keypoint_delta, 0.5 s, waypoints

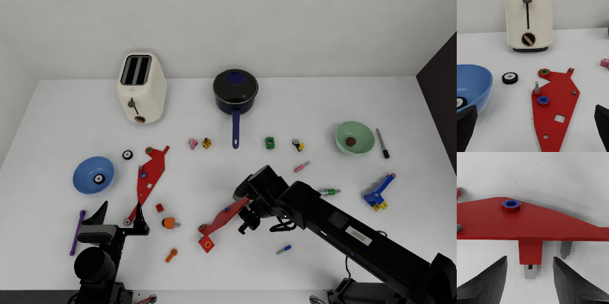R 51 740 174, -39 92 10, 66 20 72, 39. L -301 705 185, 0 18 98, 100 3 0, 88. Camera 805, -1 90 44, 100 1 0

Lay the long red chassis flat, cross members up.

R487531506504500503498499496
